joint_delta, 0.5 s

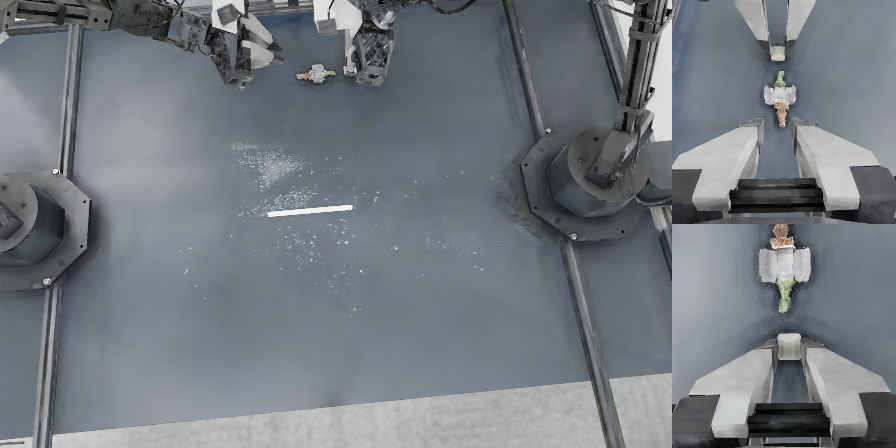R joints -45 25 17 27 33 -64, 275 -100 17, -1 39 -92, 100 0 -1, 17. L joints 46 23 24 85 -34 -51, 273 39 74, 2 -83 -55, -100 -1 -2, 20. Camera -277 -25 828, 29 -2 -96, -9 -100 -1

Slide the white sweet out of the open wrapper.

R500500501500500500496 L499503499505500494501
